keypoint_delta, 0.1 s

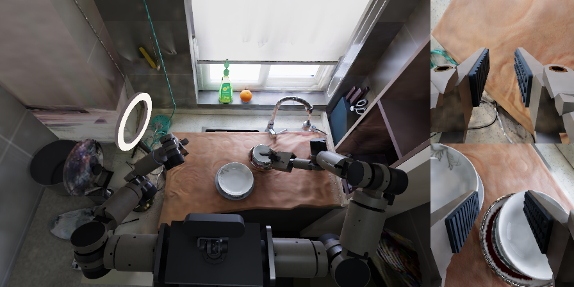R 206 1091 543, -62 65 44, 42 -20 88, 40. L -184 1091 595, 5 93 35, 63 24 -74, 23. Camera 1238, -2 87 50, 100 2 0

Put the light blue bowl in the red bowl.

R500486500498501496502499504 L500500500503502497497499503
